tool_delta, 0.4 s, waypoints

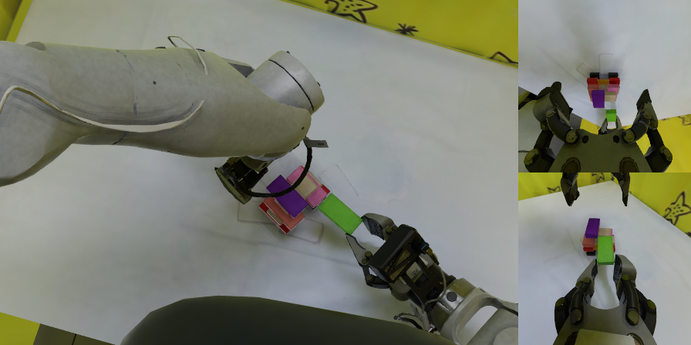R 140 925 118, -68 34 65, 69 0 72, 29. L 11 916 218, 0 100 0, 73 0 68, 120. Camera 1022, 0 98 21, 100 0 0

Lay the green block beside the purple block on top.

R508495531489500503490 L500500500500500500501
